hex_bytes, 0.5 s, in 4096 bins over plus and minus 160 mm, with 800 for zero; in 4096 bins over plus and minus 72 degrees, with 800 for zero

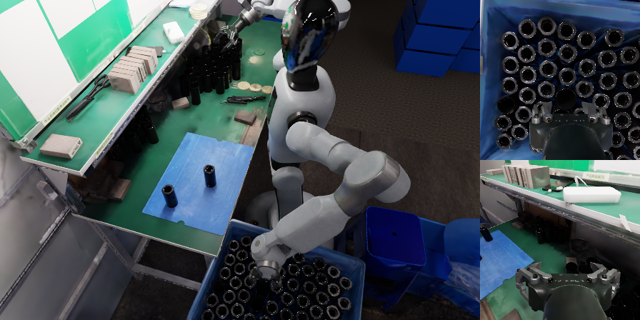R -113 769 1355, -74 57 -36, -43 1 90, 102. L 85 1100 334, 0 100 0, 98 0 -21, 65. Camera 1093, 0 77 64, 100 0 0

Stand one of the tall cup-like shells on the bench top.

81D7C88338218057E841C7E880A9297FD80980C5E5
